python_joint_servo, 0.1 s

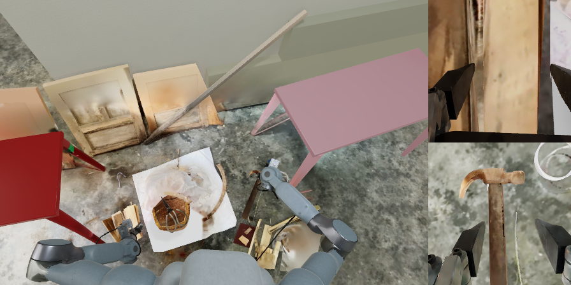R joints -17 49 -40 80 120 -25 62, 543 -258 158, 27 -10 -96, -34 -94 0, 51. L joints 31 -20 77 -96 -109 -28 -31, 275 449 56, 47 21 -86, 42 -91 0, 71. Camera 67 22 1544, 44 1 -90, 5 -100 2
right.servo_j([-0.294, 0.863, -0.691, 1.391, 2.099, -0.431, 1.081])
right.gripper.move(0.051)
left.servo_j([0.535, -0.341, 1.352, -1.667, -1.899, -0.484, -0.539])
left.gripper.move(0.071)

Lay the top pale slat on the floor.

right.gripper.move(0.052)
left.servo_j([0.534, -0.342, 1.349, -1.662, -1.901, -0.483, -0.535])
left.gripper.move(0.073)
